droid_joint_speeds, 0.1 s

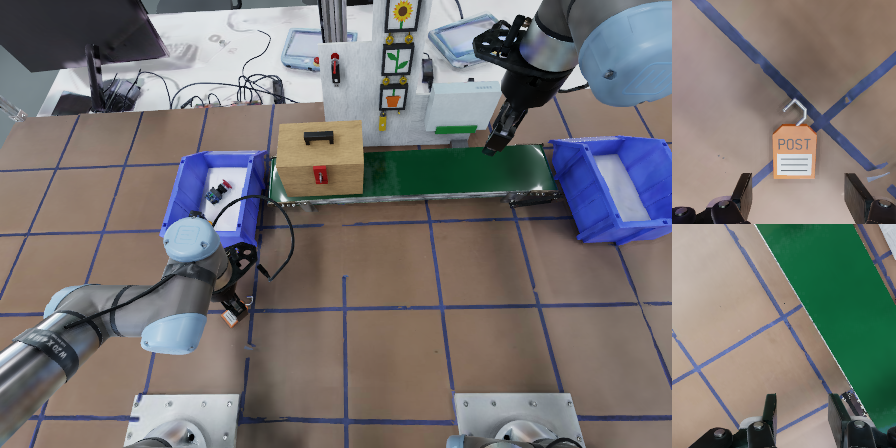R joints 85 -84 83 -90 -90 -65, 548 -288 351, 0 0 -100, 86 -50 0, 39. L joints -92 -86 -136 -56 99 44, 320 270 79, -14 15 -98, -71 -71 -1, 68. Camera 183 -26 814, 41 5 -91, -1 -100 -6

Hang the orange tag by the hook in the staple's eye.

[0.00, 0.00, 0.00, 0.00, 0.00, 0.00, 0.55, 0.06, -0.33, -0.23, 0.57, 0.01, 0.06, 0.23]
